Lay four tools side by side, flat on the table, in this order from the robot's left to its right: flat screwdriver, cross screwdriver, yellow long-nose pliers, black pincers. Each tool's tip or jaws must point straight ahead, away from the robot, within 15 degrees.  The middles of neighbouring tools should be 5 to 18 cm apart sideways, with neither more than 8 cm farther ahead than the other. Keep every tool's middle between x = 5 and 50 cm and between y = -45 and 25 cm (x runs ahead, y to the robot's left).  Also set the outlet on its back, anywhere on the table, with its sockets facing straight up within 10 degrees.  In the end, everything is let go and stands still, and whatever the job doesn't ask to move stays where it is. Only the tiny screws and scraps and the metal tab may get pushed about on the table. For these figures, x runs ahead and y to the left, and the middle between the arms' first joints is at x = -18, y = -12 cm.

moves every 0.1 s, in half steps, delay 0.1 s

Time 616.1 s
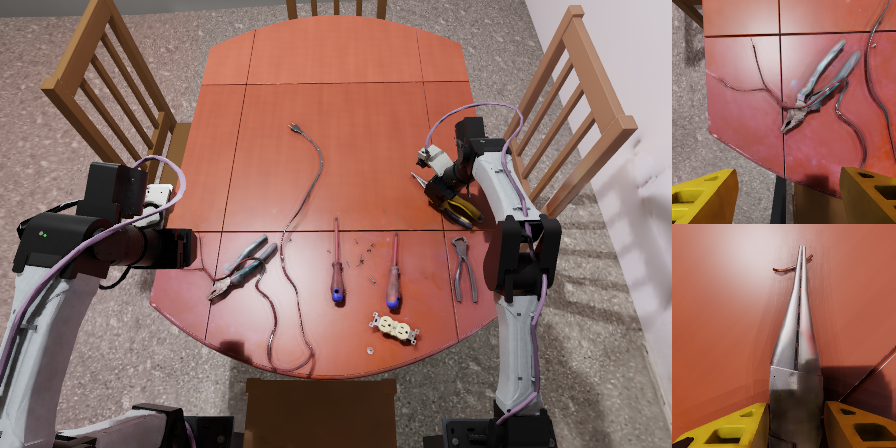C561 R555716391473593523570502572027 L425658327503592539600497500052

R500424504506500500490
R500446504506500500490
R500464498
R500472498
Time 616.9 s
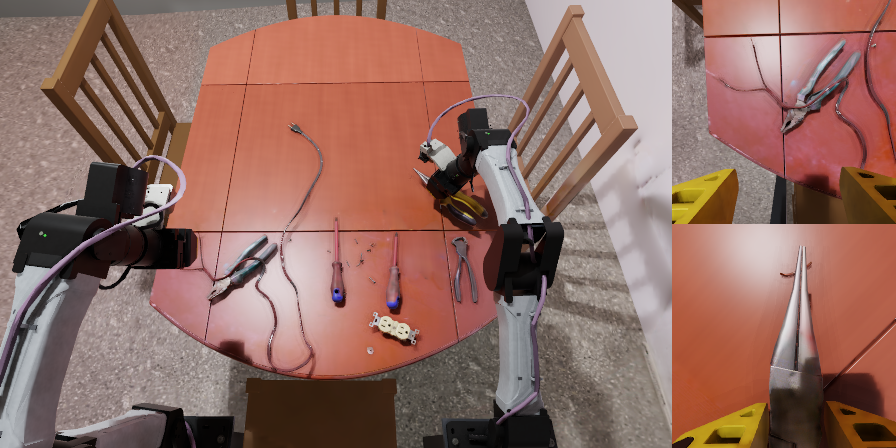C561 R556710391473593524570502571027 L425658327503592539600497500052

R500476506506500500490
R500480504
R500480504
R500480504
R500480504
R500482504
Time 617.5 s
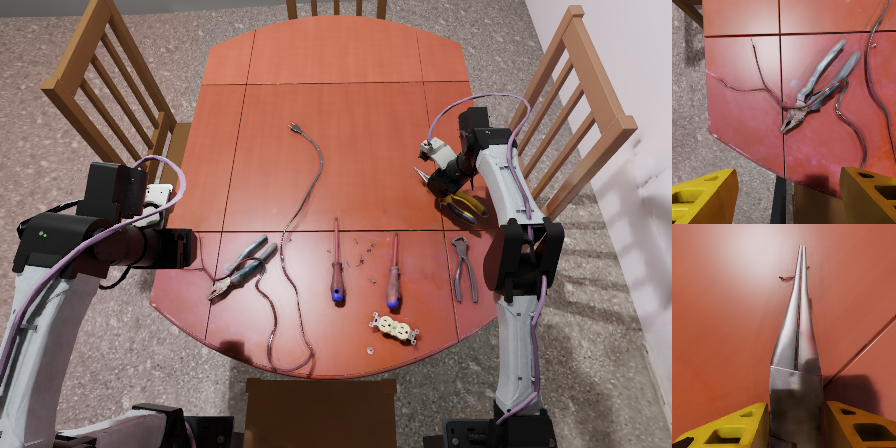C561 R556709391473593524570502571027 L425658327503592539600497500052

R500486504
R500494502
hold
R500504498
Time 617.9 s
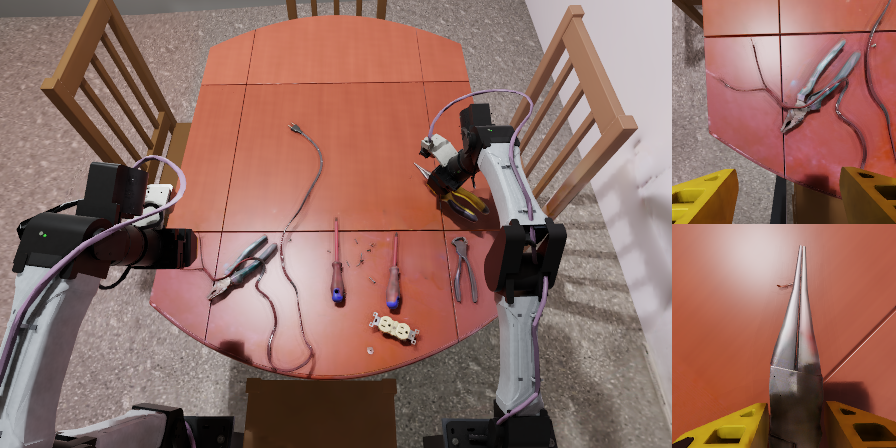C561 R556707392473593526570500571027 L425658327503592539600497500052

R500504498
R500504498
R498504498
R498504498
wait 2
R500504498
hold
R494500472500514502490
R490498443498528502490
R485490425500540500490
R478472440512548499490
